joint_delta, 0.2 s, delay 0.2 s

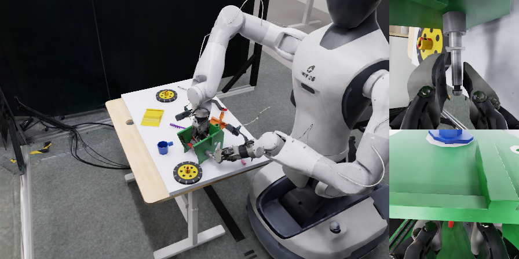R joints 25 -60 -60 -93 148 40 -23, 434 -222 78, 4 2 -100, -95 -31 -4, 17. L joints 61 -76 -11 -93 106 3 -41, 404 -115 58, 69 -54 -49, -66 -17 -73, 15. Camera 880 695 971, -32 -71 -63, -91 41 0

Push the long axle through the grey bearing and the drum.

R552508499475525524484501 L493487468508430462507499
